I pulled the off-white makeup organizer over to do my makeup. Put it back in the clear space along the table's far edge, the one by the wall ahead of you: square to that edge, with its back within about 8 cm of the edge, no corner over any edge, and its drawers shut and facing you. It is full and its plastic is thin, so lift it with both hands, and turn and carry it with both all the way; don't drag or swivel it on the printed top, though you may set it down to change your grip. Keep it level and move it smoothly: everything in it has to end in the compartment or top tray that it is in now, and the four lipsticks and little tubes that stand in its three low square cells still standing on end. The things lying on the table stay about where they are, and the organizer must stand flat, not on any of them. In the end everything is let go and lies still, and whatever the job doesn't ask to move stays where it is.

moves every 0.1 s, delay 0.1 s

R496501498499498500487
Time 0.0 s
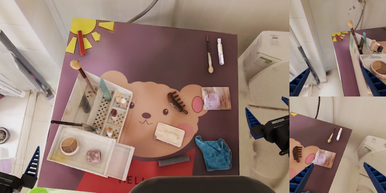C572 R590677299480559578596495528101e594664187 L430680274524529593597503474101e444645153

R492503497499496500487
R476508491497487500480
R462512486494480500486e526483495
R452516480493475500480e531480498
R444518474493471499486
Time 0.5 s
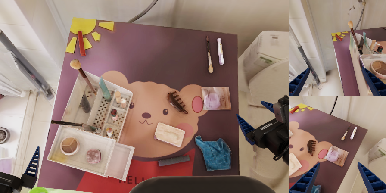C572 R574681293460563566584497554070e601660188 L430680274524529593597503474101e444645153

R442518472493471499480
R440516473494471500486e523489519
R440515472496472500480e522490521
R442516470498472499485
R441514469499472500480
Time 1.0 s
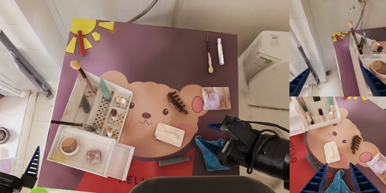C572 R544690278435569532546502589038e610656196 L430680274524529593597503474101e444645153

R441513469500473500486e506503533
R443512469501474500489e503503535
R445513468501474500495
R453511474501479501500
R461507480501483502500
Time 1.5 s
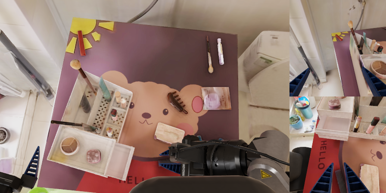C572 R516696262427568501502501600021e609659211 L430680274524529593597503474101e444645153

R476505488501489501500e500499521
R487503494501495501500e507494516
R497502496
R499501498
hold
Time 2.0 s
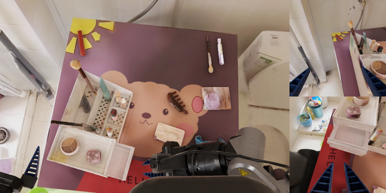C572 R509698258426567494492500600021e607661218 L430680274524529593597503474101e444645153

hold
R496502501
R493503502
R486507504
R479510506e488507515
R476506506e486507519
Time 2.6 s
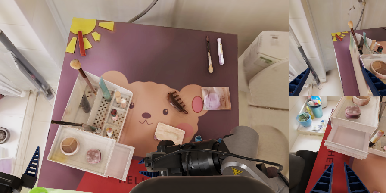C572 R504701260426567494493500600021e604663220 L430680274524529593597503474101e444645153

R477502506
R476499506
R477499506
R479499506
R481500505
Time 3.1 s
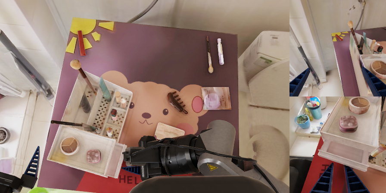C572 R493701263426567494492500600020e596666228 L430680274524529593597503474101e444645153

R485500504e492500515
R489499503e496498514
R494500502
R496500502
R498500501
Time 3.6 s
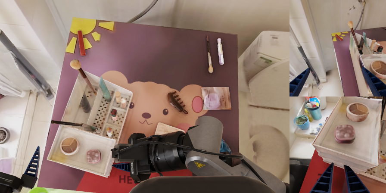C572 R488701264426567494492500600020e593666232 L430680274524529593597503474101e444645153

hold
R503497499
R506495498
R511493497
R514491496
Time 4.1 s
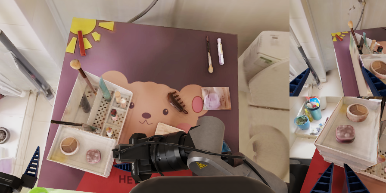C572 R490700263426567494492500600020e595665232 L430680274524529593597503474101e444645153

R512493497e514492501
R508495498e512492503
R504498498
hold
hold
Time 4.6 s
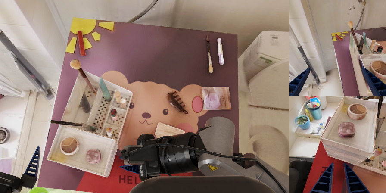C572 R494698263426567494492500600020e599663232 L430680274524529593597503474101e443645153

hold
R500499500 L501500499499502500492
R501499501500499499500 L502500498498504501492
R504499504499498498500 L505498494495512502488
R506499507499498497500 L508497491492518502492e451478505
R509498511499498496500 L512494492490523503489e439474514
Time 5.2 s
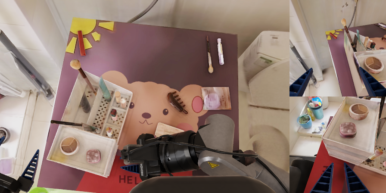C572 R495697263428569492490501599020e599661235 L432679272538535586591502459087e432641156

R509496512499498496500 L518493492488527503492
R510495515499498496500e506483526 L521489495489529503488
R511495515498497495500e507479528 L523487497489529503492
R512495518499496494500 L526486499490529503488
R510493518499497495500 L528485499491529504492
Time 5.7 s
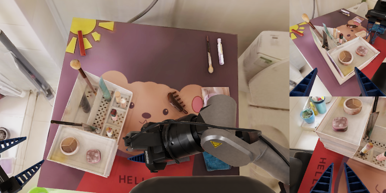C572 R500695269434574485484507599020e600654246 L444674268572552546559491420068e403628174

R509490522498498496500 L530486499491529505488
R509488524497497496500e500473530 L531486500491529506492
R506487527497498496500e499469532 L528489500491526508488
R506488528498499495500 L525492499492523509492
R502489525498500496500 L520496499494518510488
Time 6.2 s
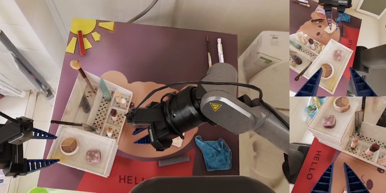C572 R504689280441577478481514597020e598644259 L460668267576565498516479404049e388616206

R498490522497501497500 L515498500495514510492e502475547
R496490522497502498500e491476521 L514501499496512511488e506489542
R494491523497502498500e491473521 L514503499497510513492
R494495528498503494500 L518506496499512516488
R489495529498505494500 L521509494500513518492
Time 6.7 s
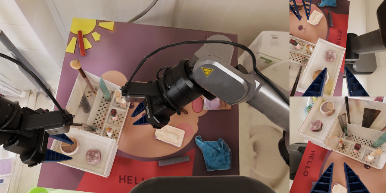C572 R501685292445579475486521597020e590634269 L467671266556580478503471404030e391611232

R485498529499506493500 L521511491502513520492e524505552
R485504530500507491500e471476519 L519513489505513523495e531499554
R486506528503508490500e473474517 L512514488508513523500
R489508529506509488500 L509513488510514521500
R489508529509509489500 L503512488512515521500e541469542
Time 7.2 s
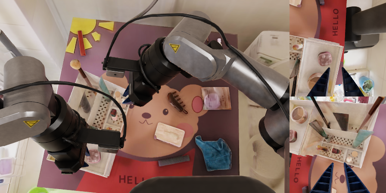C572 R494688307455588485505519598020e577625277 L475678260514596478494478403022e406612256

R488507531512509491500 L498511489514516522500e549462541
R491504526513508494500 L494509492512515518500
R493501521512506496500 L492507494509514514500
R495500512507503498500 L494504496505508509500e527480512
R496499505504501499500 L497501498502505505500e516482505
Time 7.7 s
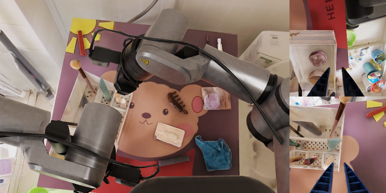C572 R490690320464593509520499598020e570622279 L472683256483598495476491403022e424601271

R499500501e500494501 L498500500501502502500
Re501495501
hold
hold
hold
